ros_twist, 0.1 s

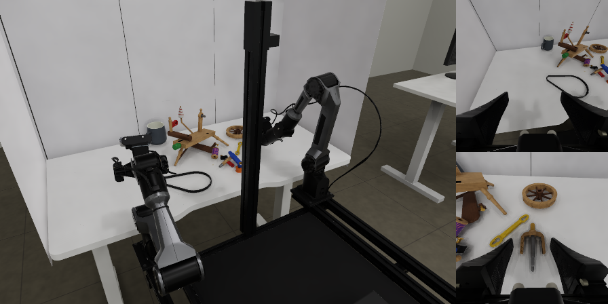R 323 -252 42, 78 8 -62, 9 -100 -1, 67. L 111 295 190, 84 -6 -54, -10 -99 -4, 100. Camera -711 420 705, 77 -40 -50, -46 -89 0

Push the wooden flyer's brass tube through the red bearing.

right_twist: {linear: {x: 0.010, y: 0.001, z: -0.024}, angular: {x: 0.00, y: 0.00, z: 0.00}}
right_gripper: {position: 0.068}
left_twist: {linear: {x: 0.000, y: 0.000, z: 0.000}, angular: {x: 0.00, y: 0.00, z: 0.00}}
left_gripper: {position: 0.100}
